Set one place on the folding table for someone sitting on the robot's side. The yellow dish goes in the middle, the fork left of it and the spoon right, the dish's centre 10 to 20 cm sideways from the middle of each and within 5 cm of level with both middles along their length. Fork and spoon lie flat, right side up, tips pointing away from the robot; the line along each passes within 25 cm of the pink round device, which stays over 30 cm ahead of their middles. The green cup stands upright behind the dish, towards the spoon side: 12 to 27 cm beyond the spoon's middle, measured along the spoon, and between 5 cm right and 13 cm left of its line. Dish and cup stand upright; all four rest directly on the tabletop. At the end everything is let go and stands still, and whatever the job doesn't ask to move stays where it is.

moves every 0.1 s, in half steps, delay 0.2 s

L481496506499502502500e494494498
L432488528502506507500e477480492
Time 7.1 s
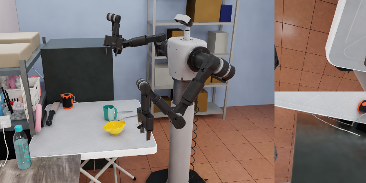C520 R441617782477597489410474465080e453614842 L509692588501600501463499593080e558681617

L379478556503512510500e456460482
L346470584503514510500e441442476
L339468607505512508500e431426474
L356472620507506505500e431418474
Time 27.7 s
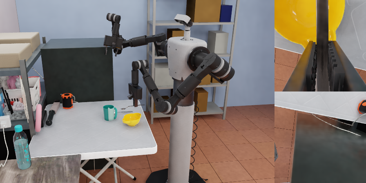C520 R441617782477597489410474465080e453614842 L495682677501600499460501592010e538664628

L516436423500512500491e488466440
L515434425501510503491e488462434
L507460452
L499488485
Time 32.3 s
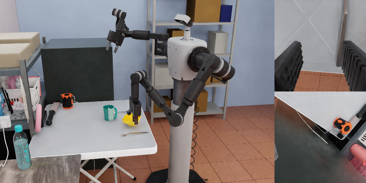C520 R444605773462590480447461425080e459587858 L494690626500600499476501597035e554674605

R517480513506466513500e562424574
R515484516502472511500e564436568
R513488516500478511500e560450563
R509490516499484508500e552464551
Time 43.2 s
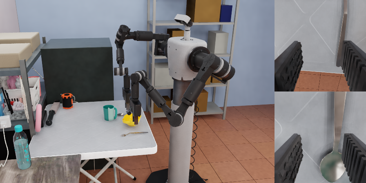C520 R476701717500600500525500403035e461583788 L494690626500600499476501597035e554674605

R469442572
R480466542
R491488512
hold
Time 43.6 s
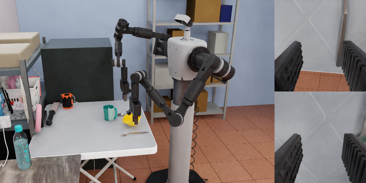C520 R470691730499600500524500403035e459575801 L494690626500600499476501597035e554674605

hold
hold
hold
hold
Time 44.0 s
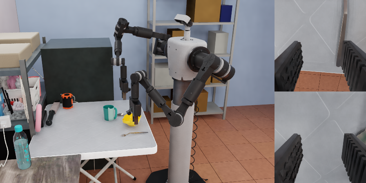C520 R470691730499600500524500403035e459574802 L494690626500600499476501597035e554674605

hold
hold
hold
hold
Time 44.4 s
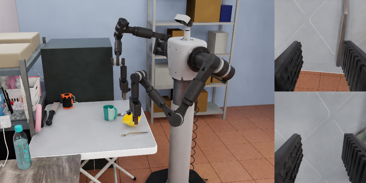C520 R470691730499600500524500403035e459574802 L494690626500600499476501597035e554674605

hold
hold
hold
hold
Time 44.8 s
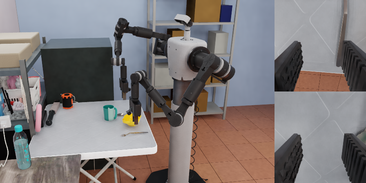C520 R470691730499600500524500403035e459574802 L494690626500600499476501597035e554674605

done
